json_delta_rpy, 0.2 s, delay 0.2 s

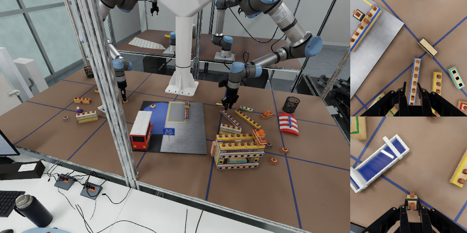R 368 -391 31, 0 0 -100, -87 -50 0, 32. L 346 424 93, 0 0 -100, -72 70 0, 36. Camera 1442 365 842, -75 -23 -62, -29 96 0

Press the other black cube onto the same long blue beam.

{"right": {"grip": 0.00}, "left": {"position": {"x": 0.0, "y": 0.6, "z": -0.2}}}
